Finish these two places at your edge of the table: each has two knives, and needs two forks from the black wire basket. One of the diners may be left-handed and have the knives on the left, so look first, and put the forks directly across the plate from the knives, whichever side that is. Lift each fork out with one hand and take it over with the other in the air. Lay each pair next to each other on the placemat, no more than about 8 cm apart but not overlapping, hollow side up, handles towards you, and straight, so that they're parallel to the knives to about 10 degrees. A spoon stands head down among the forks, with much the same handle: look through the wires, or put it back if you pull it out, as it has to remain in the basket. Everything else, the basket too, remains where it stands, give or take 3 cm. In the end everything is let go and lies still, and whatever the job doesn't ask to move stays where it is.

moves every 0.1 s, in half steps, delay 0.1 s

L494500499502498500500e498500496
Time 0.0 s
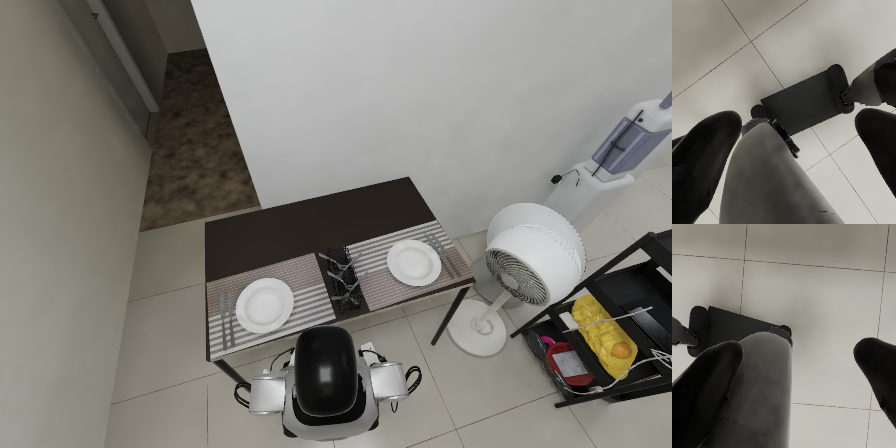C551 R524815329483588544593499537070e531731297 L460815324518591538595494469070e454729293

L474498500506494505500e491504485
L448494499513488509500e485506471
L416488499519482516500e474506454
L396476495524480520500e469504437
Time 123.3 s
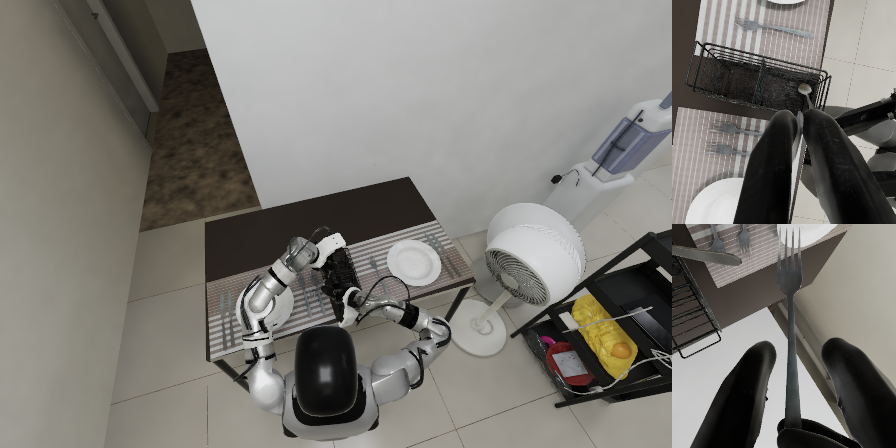C551 R488706357432548556427447457028e561694319 L495694368548585521547495412002e452659323

R491504513
R491504511
R491502509500500498500
R491500507
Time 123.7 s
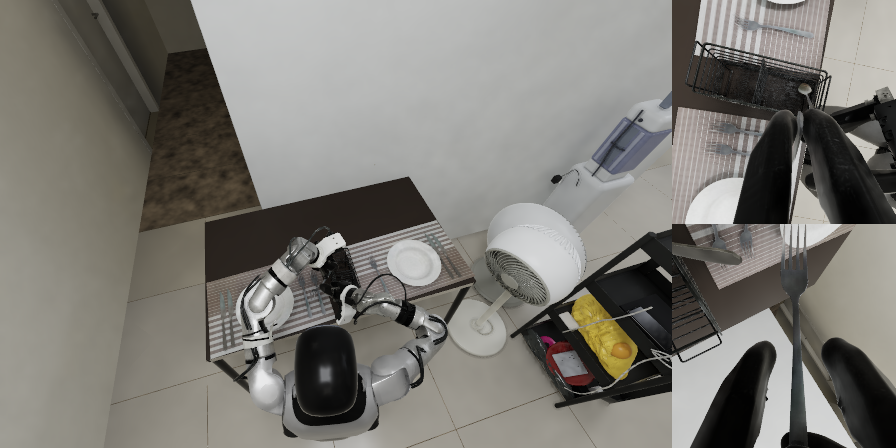C551 R487707359433549556426448457028e560695321 L495694368548585521547495412002e452659323

R493500507
R493502507
R492500505
R492498505502500500500
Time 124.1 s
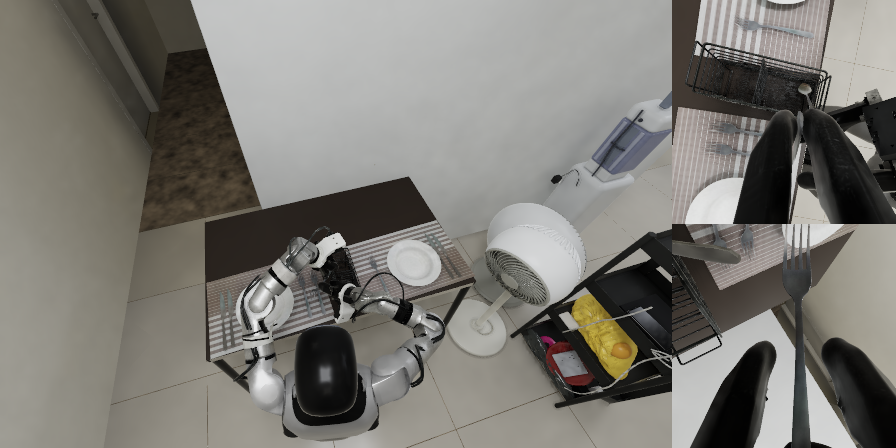C551 R486708361434550556425448458028e558695322 L495694368548585521547495412002e452659323

R492498505
R491498507
R493498507
R492496505
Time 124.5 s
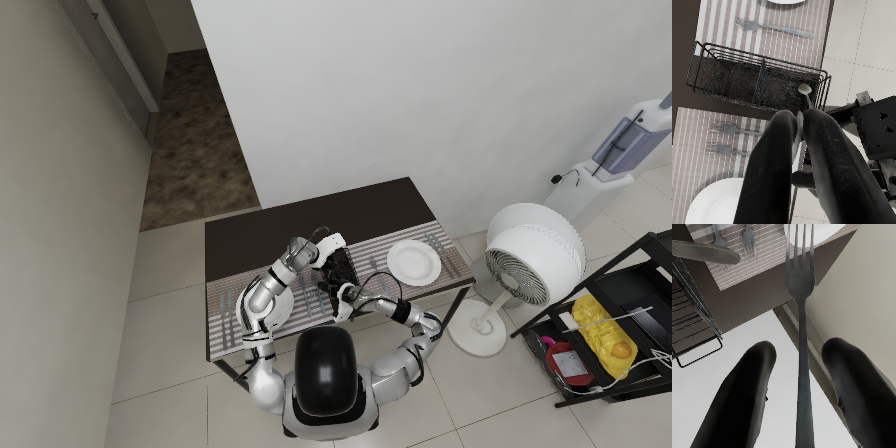C551 R485709362434550556425448459028e557696323 L495694368548585521547495412002e452659323

R492496505
R490496503
R492496503
R492496501
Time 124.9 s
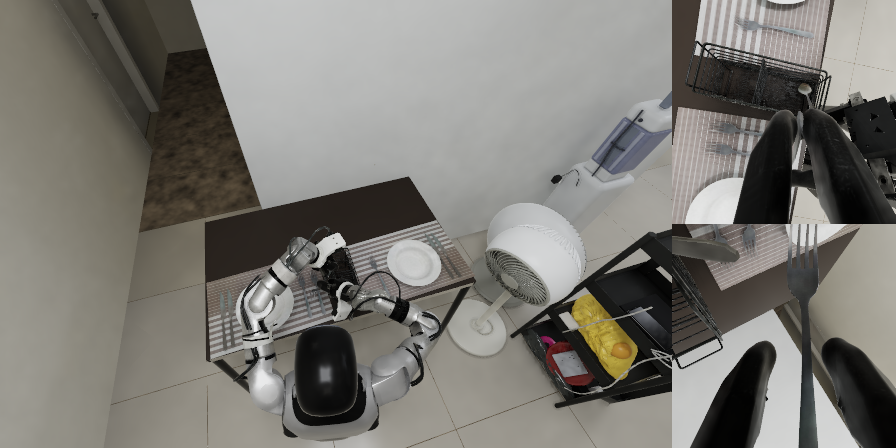C551 R484710363435551557425448459028e556696323 L495694368548585521547495412002e452659323

R494494501
R494492499502498502472
R494492497500498502472
R494492497502498502485
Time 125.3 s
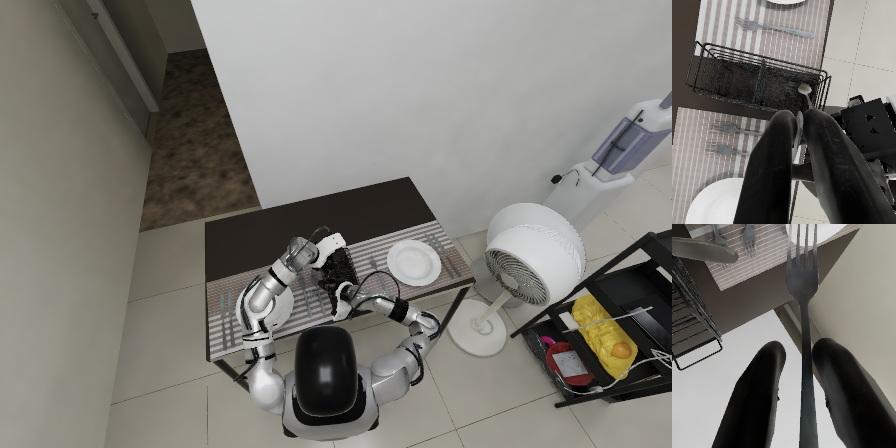C551 R484710363435551557425448459016e556696323 L495694368548585521547495412002e452659323

R498496500500500500495
R498494500502500500495
R498496500500500500495
hold
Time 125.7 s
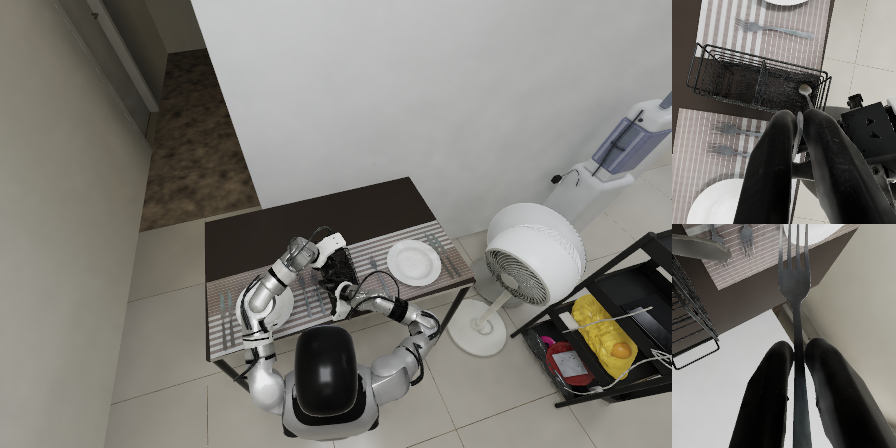C551 R484710363434550556425448459006e556696324 L495694368548585521547496412002e452659323

hold
hold
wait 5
L498500500498500500521
L498500500498500500521
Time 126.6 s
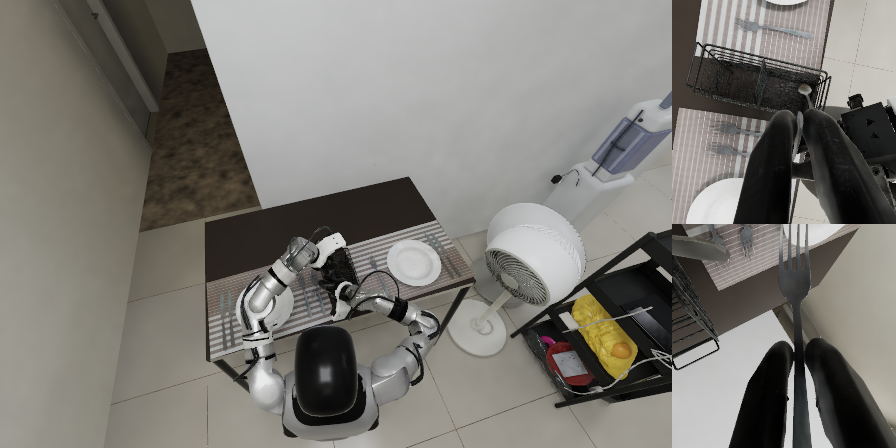C551 R484710363434550556425448459006e556696324 L495694368548585521547495412005e452659323

L498498500500500500514
L496494502
R502502498 L490484499
L484476497
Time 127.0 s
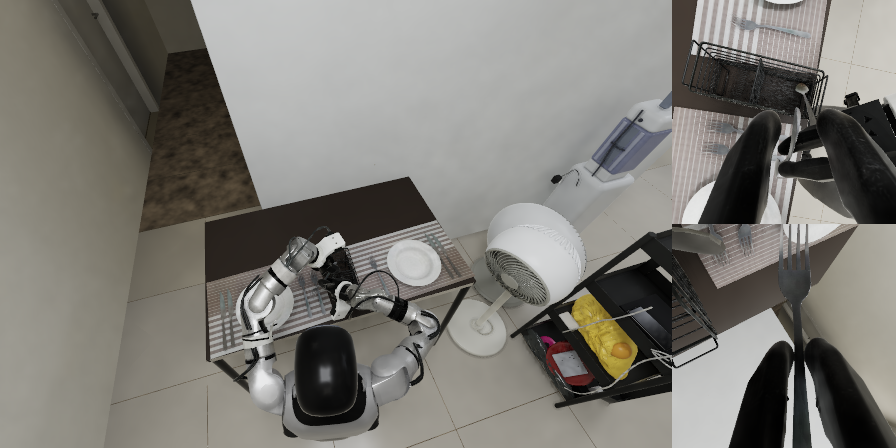C551 R483709363434550557425448459006e555696324 L495693367549585520547494412021e452659323

R504502500500500502495 L482472494504500500500
R504502500 L486480497
R510502505497508510495 L486486495507498495500
R515502509495514516495 L484490497511494489500
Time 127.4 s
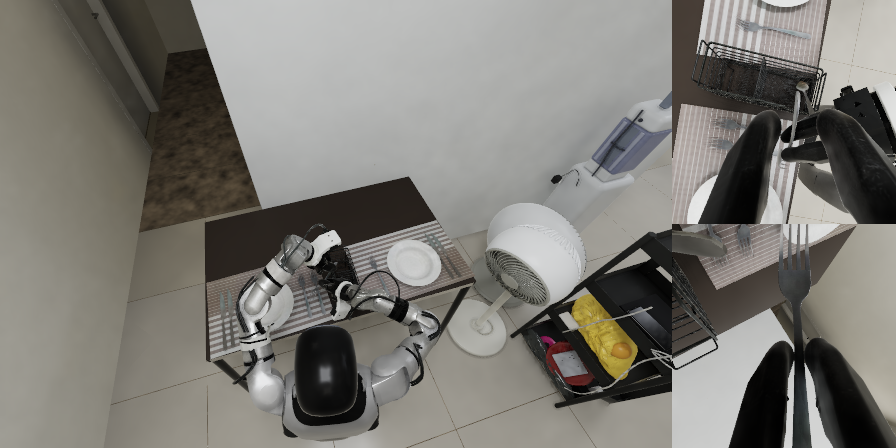C551 R484709363434549556426447459006e556697323 L492689367549585522548495412021e449657321

R523502512492522523495 L485498493514494481500
R527498516493526530495 L487506493516496479500
R529496517491528531495 L489510493516498479506
R529492517491528531495 L495510492516500481506
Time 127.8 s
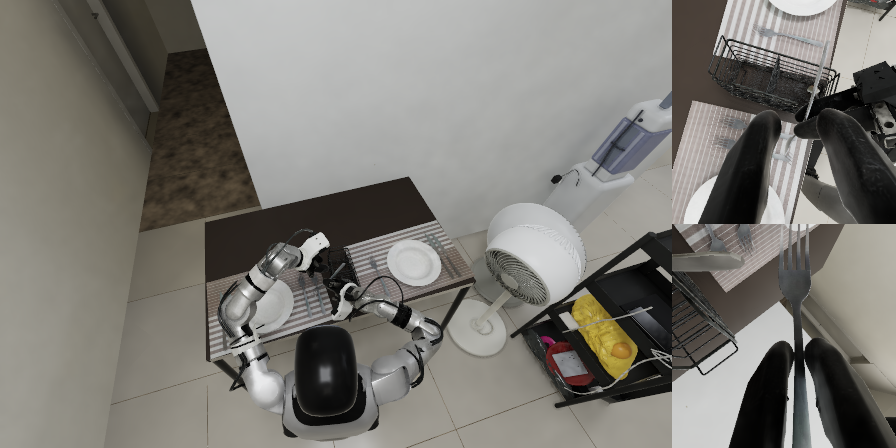C551 R487711365435544562430434473006e558701319 L486691367554578531554497416023e439661319

R531490517491526531495 L499508492516502483500
R529492515491526531495 L494508495513500485500
R529494515491524531495 L494512495511500487500
R527494514489524531495 L492510497511500487500
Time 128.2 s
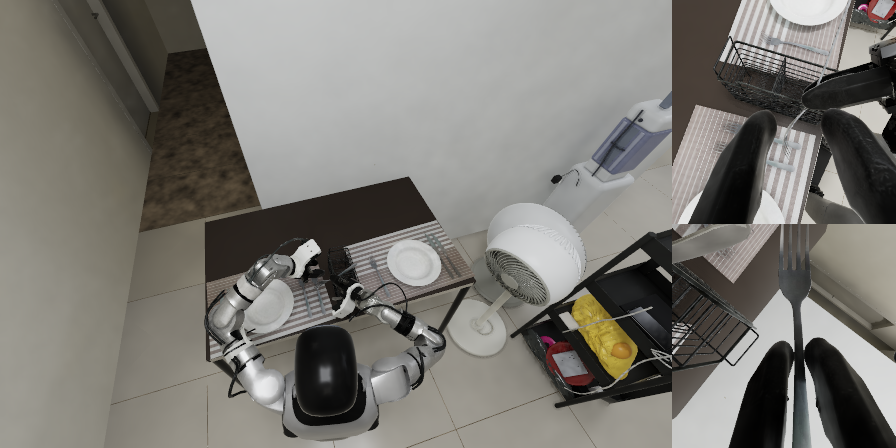C551 R492711368438538569438422487006e560704315 L483694367558572537555498417027e432667317

R527498512487522531495 L490512497511500487500
R527498510487522533495 L490512499513500487500
R529498511487522531495 L492512497511500487500
R527498510487520531495 L492512497511500489500
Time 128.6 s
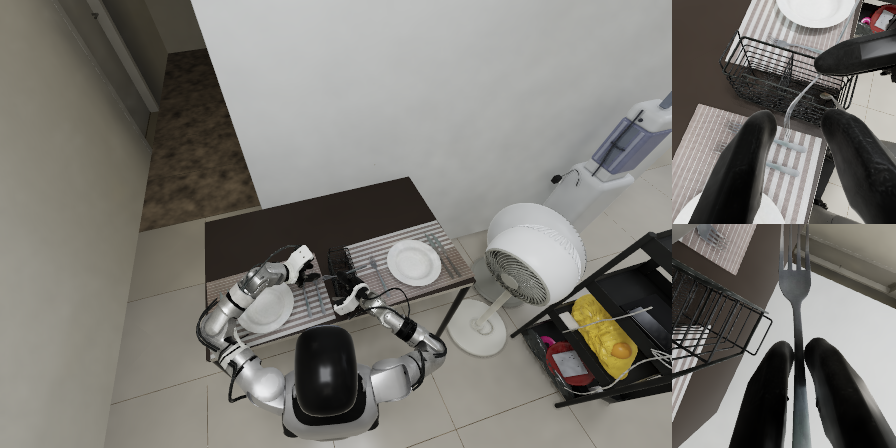C551 R498711371443531576455411503006e560708311 L479699366562566543558499418027e425672313

R527496512487520531495 L492510499511500489505
R527500512485520531495 L490510499513500489505
R529502513485520531495 L488510501513500489500
R529504513483520529495 L488510501513500491500
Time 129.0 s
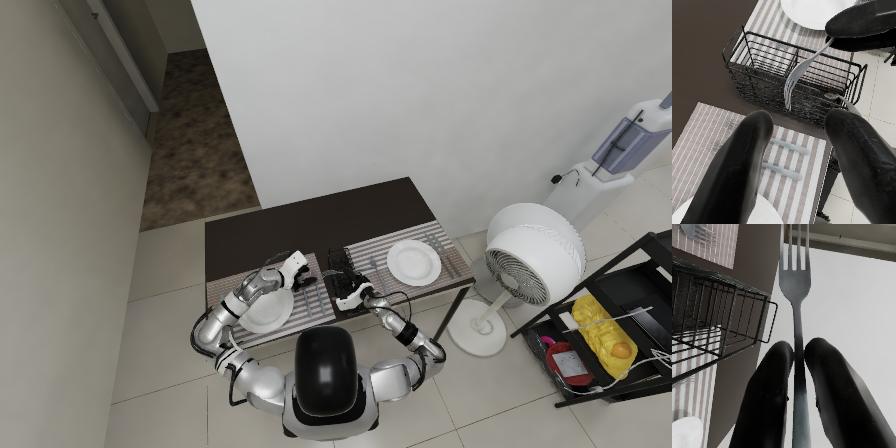C551 R503710373447528580474405515006e560712308 L476704366564561546560498420031e421676309

R531506513483520529495 L490510501513500491500
R529506513483518529495 L488512501513500491500
R529510511481518528495 L488512501511500489500
R529508513481518530495 L488510501511500489500
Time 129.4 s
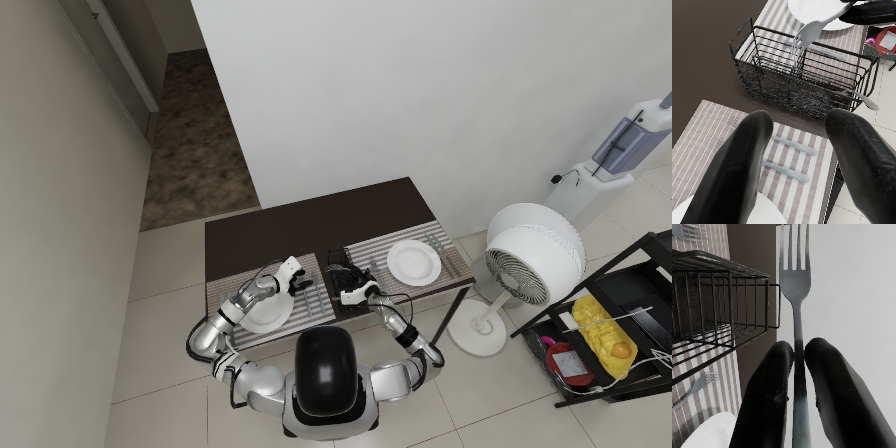C551 R508711376452527584493404527006e559714307 L472708366566556550561499421031e419679305

R529510513479518528495 L486510501511500491500
R529514513479518528495 L486512501513500491500
R527516510479518528495e482518494 L486514499511500491500
R527518510479518528495 L486514499511500491500
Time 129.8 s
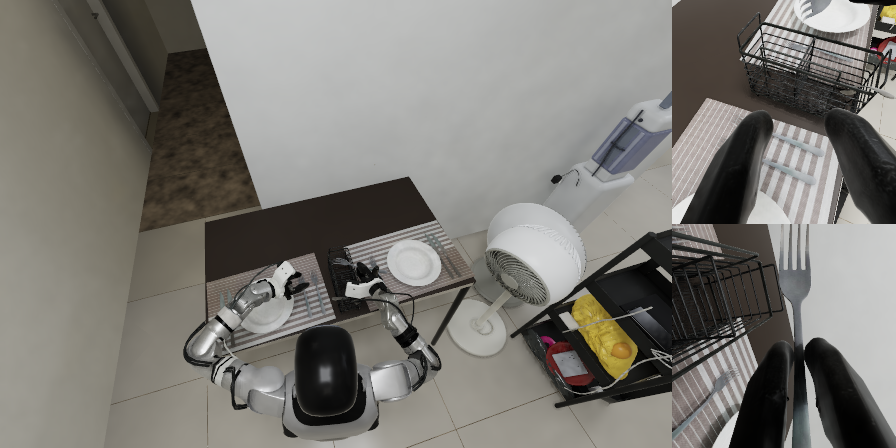C551 R513712379458528586515408537006e557717306 L469712366568551554562499422031e417682302

R527518510478518526495 L486514499511500493500
R527520510478516524495 L484516501511500493500
R523522510478516526495 L482516500511498491500
R521520510478516526495 L480516500509498491500
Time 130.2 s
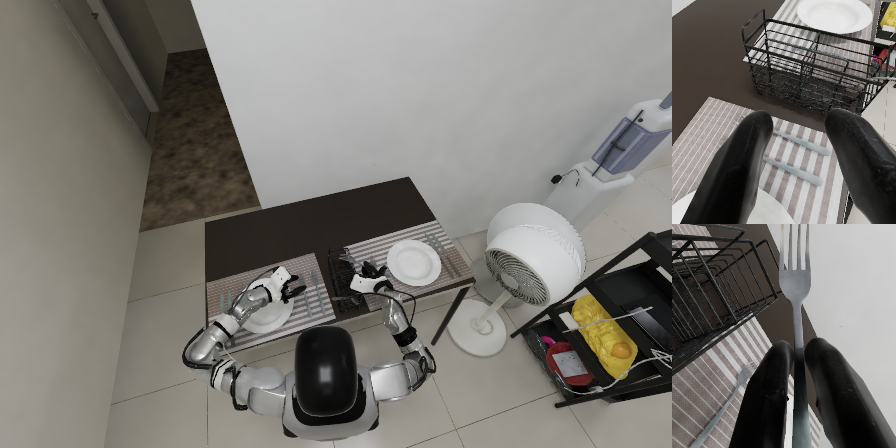C551 R518715382463532587534418545006e554719306 L466716366569545556563500422031e416685299

R519520510478516526495 L482516500509498491500
R517522510478516524495 L480516500511498493500
R515526509478514522495 L482518498511498491500
R513526509478514522495 L486516499509500491500
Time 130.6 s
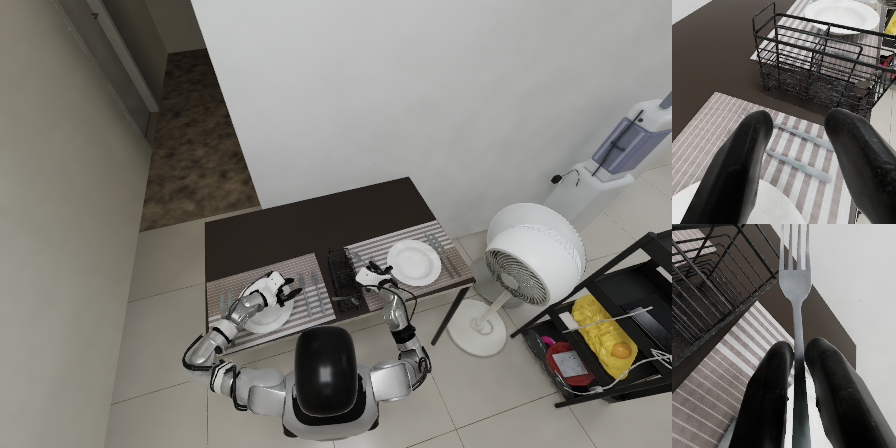C551 R523718384467538586552431551006e551721307 L462721366570540560565500424031e415688297

R511526509478514520495 L488514499509500491500
R509528509478514520495 L488514499509500493500
R509532509476514518495 L488512497507498493500
R505532508478512518495 L488510497507498493500
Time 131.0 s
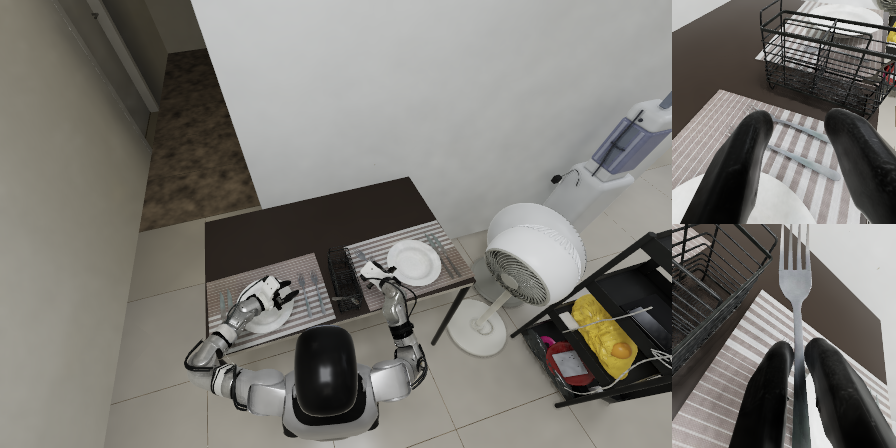C551 R526722386470544584564444552006e549721309 L459724366570535562566500425031e415691296

R503530506478512516495 L490510497507500493500e501524490
R501532506480512516495 L492508497507500495500
R501532506481512514495 L492500499507500495500
R499532506481510514495 L494496501507500495500
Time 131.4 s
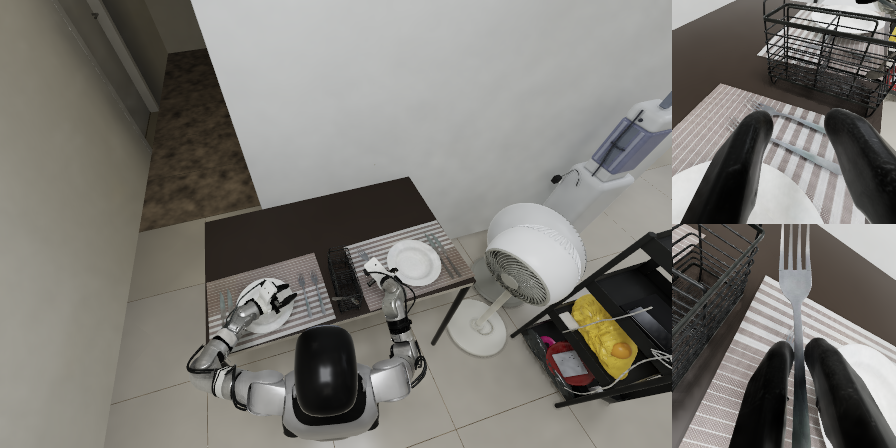C551 R528728388472553580576461552006e546721312 L457728365571532563567499426031e415695295

R497530506483510513495 L496500500507500495500
R495532506483510511495 L496500500507500495500
R495530506485510509495 L496500498505500494500
R495530506485508509495 L496498498505500494500
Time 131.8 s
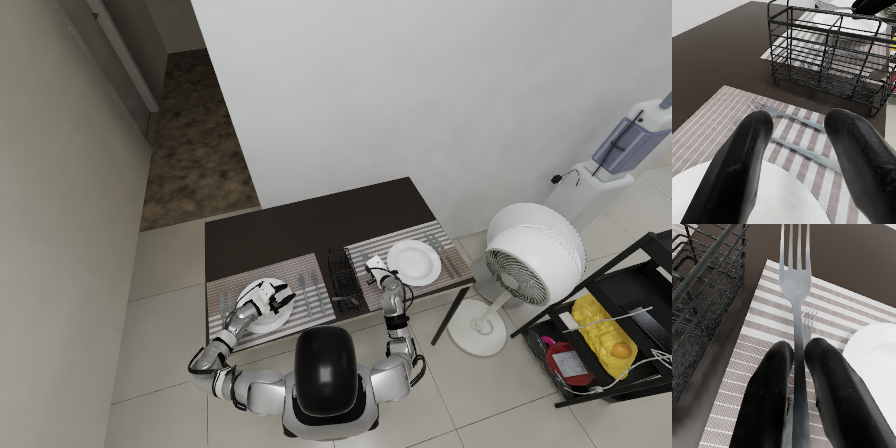C551 R529734389474559576583474549006e543721314 L456729365571529564567500426031e416697295

R493530505485508509495 L496498498504500496500
R490530505485508507495 L498500498504500496500
R492530505487508507495 L498500500505500494500
R492528505488508505495
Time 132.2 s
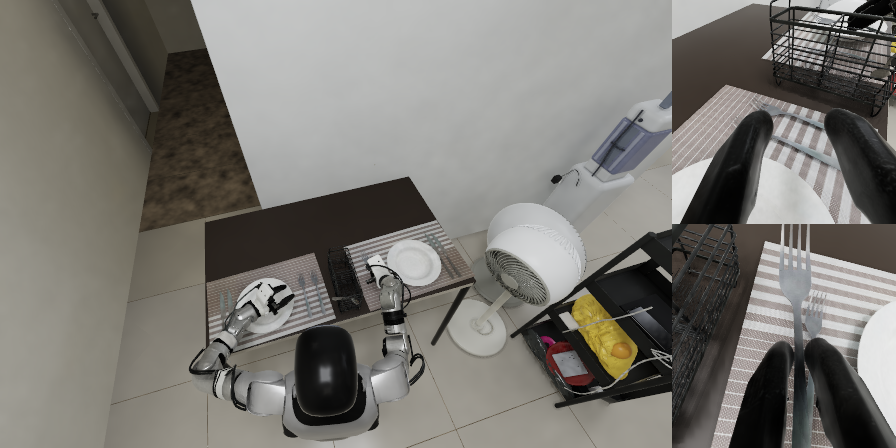C551 R529740390476565572588484545006e540720316 L455730365571527565567500426031e416698294

R490528505488506505495 L500496500
R485528507488506505495 L500494498
R488530505488506505495 L502494498
R488526505490506503495 L502494498
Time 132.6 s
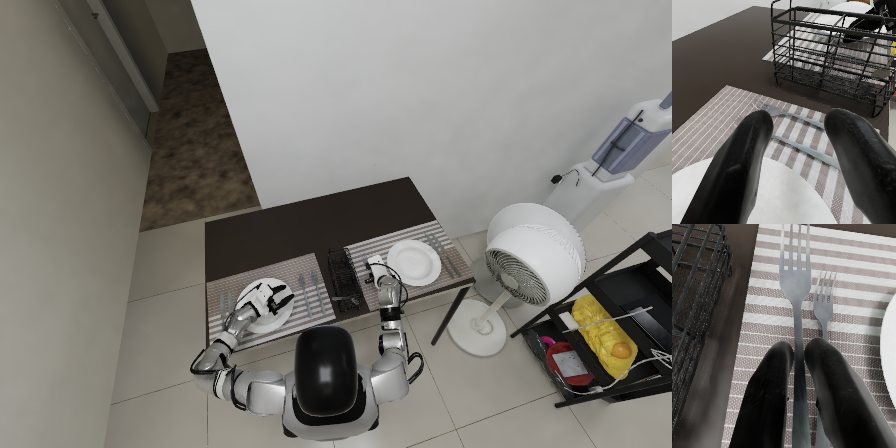C551 R528747391477570567591492540006e537720318 L454730365571526565567500426031e416699294

R487526507492504503495 L502494498
R487524507492504501495 L502496498
R485524509494504501495 L502496498
R485526507492504501495
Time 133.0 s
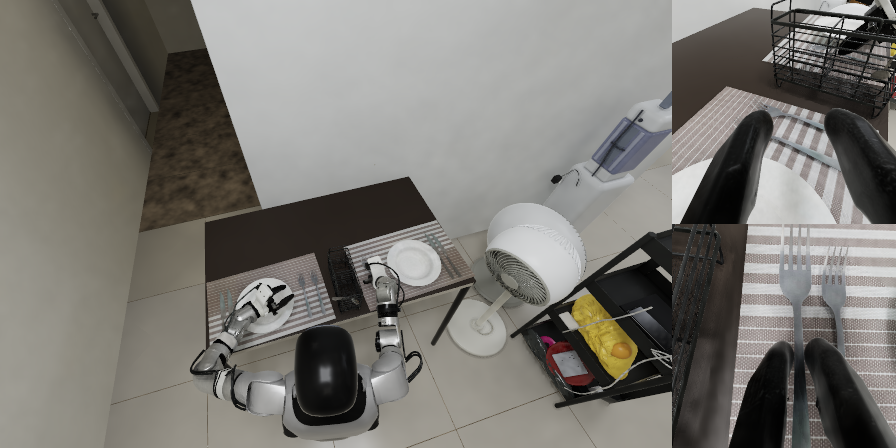C551 R528753391479575563594498534006e535719320 L454729365572525565567500426031e416699294

R485526509494504501495
R487516507496502500495
R489512507
R491506507
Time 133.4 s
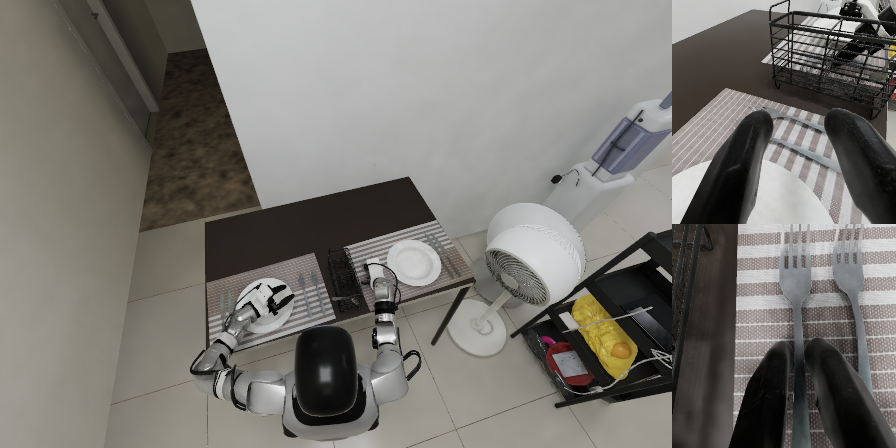C551 R527758391480578560595502530006e533717322 L455729365572525565567500426031e416699294

R489502509504494498495
R489498509504494498495
R490498505502496498495
R494496503502496496495
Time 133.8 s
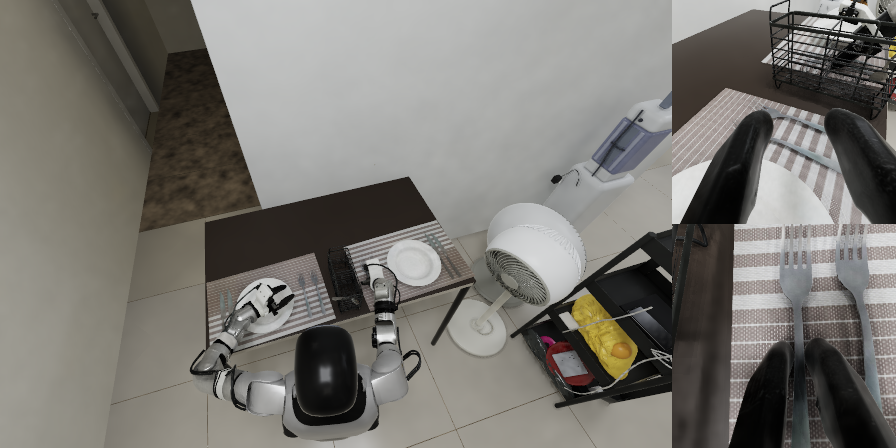C551 R526760392479578560595502530006e532717322 L455729365572525565567500426031e416699294

R494494503502496496517
R494494503502494496517
R494494503502494496513
R494494503502496496500
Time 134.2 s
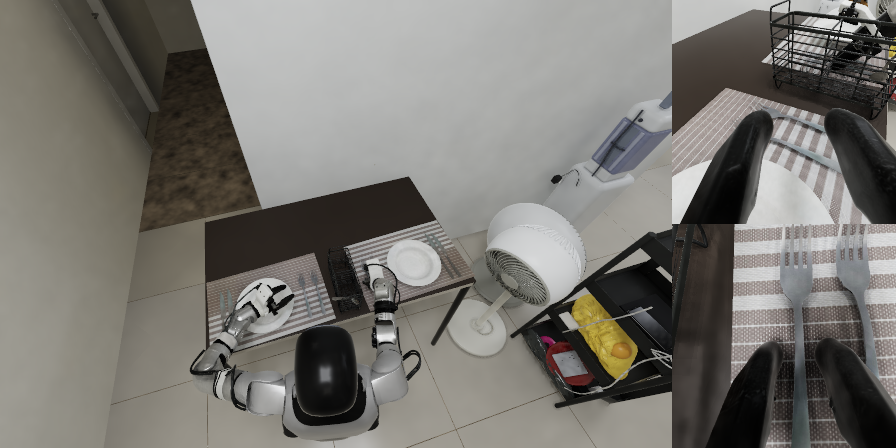C551 R526760392479577560595503530020e532717322 L455729365572525565567500426031e416699294

R496494504
R496494504
R496496504
R498492502
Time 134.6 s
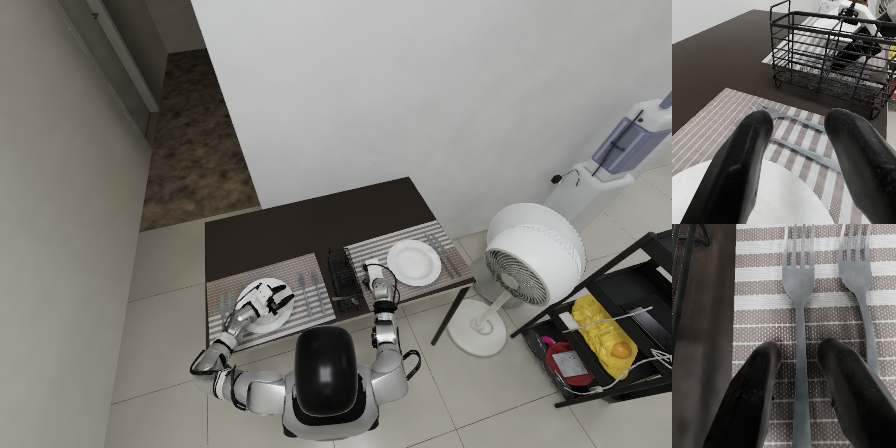C551 R526760392480578560595501531021e532717322 L455729365572525565567500426031e416699294

R498488502
R498478500504498500500
R500474496506500501500
R503468494508500503500
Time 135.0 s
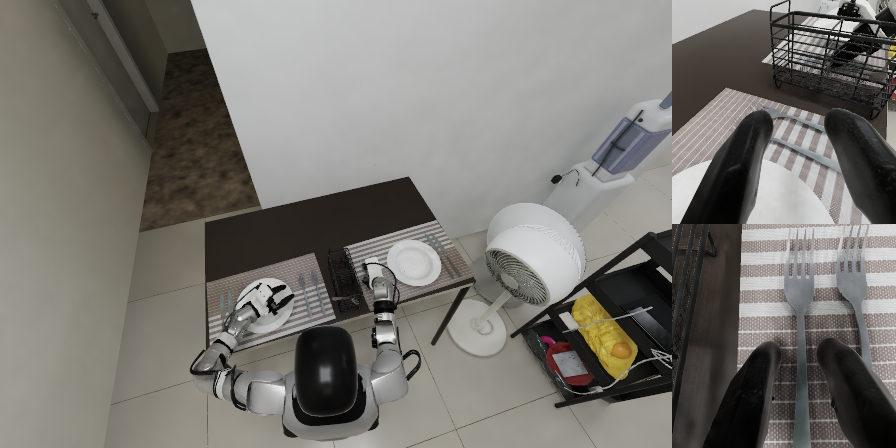C551 R526758393480577561595501531021e532717322 L455729365572525565567500426031e416699294

R505468494508500503500
R503466494508500503500
R505468492508500503500
R505468492508500503500
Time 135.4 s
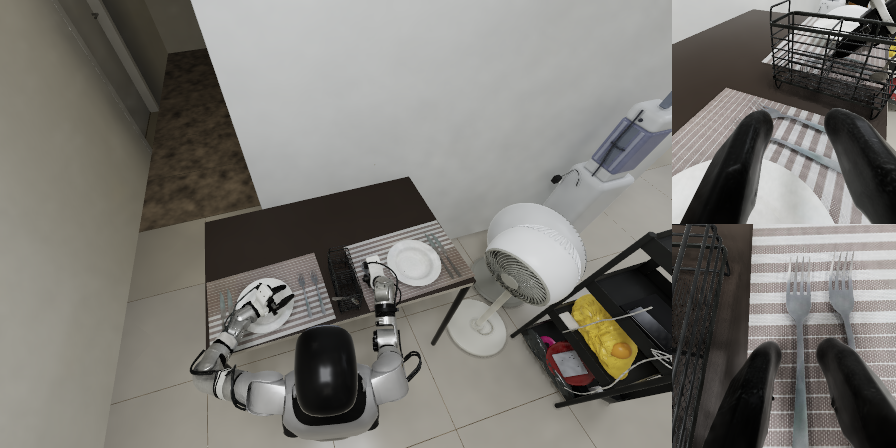C551 R525751392478573565595501531021e533719320 L455729365572525565567500426031e416699294

R507474495
R507474495506502501500
R507476491508502503500
R505472490510500503500
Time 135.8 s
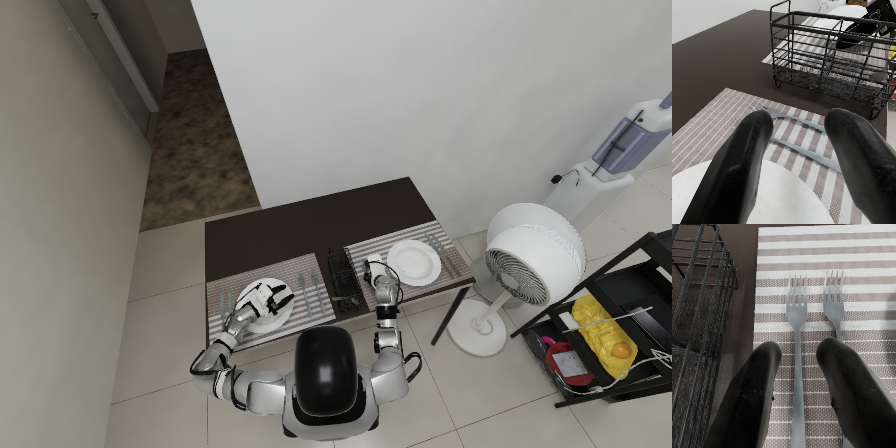C551 R526745391477569568595501532021e534720319 L455729365572525565567500426031e416699294

R505470490510500503500
R507468493510500503500
R507470493510502503500
R507474493508502503500
